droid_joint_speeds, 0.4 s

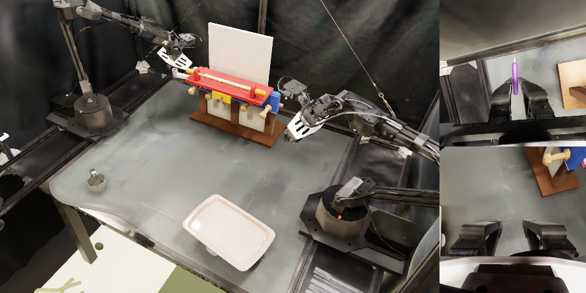R joints -18 -55 51 0 58 -1, 64 -266 214, 18 55 -82, 96 -28 2, 29. L joints 52 -3 33 29 44 -47, 337 302 103, 44 7 -89, -12 -98 -14, 11. Camera -682 -461 855, 64 36 -68, 49 -87 0

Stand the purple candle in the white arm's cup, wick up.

[0.00, 0.00, 0.00, 0.00, 0.00, 0.00, 0.51, -0.47, -0.64, 0.43, 1.18, 0.53, -1.15, 1.00]
